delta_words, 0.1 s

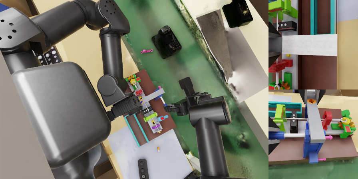R 169 802 52, -55 84 1, 77 50 39, 16. L 18 805 73, 27 95 14, -45 0 89, 26. Camera 973, 0 98 18, 100 0 0

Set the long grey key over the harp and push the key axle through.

R right 0 tipaway 0 close 16 L right 1 down 2 close 13
